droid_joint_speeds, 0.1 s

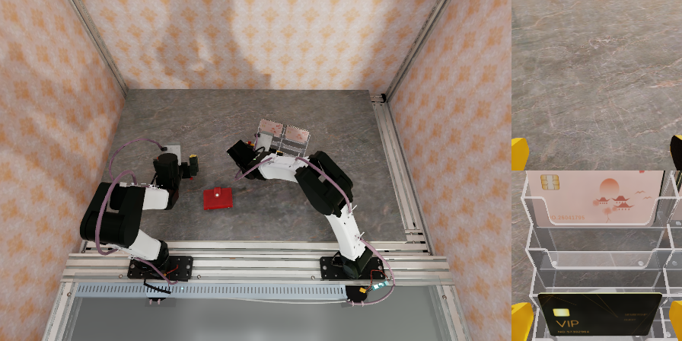R joints 48 125 82 -17 51 52, 417 -30 54, 79 -28 -54, -32 -95 1, 93. L joints -4 87 22 37 -11 -5, 372 289 64, 88 9 -47, 8 -100 -3, 93. Camera -165 1 938, 49 0 -87, 1 -100 0

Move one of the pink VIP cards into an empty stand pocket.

[0.07, -0.33, -0.04, -0.30, 0.02, -0.02, 0.00, 0.00, 0.00, 0.00, 0.00, 0.00, 0.00, 0.00]
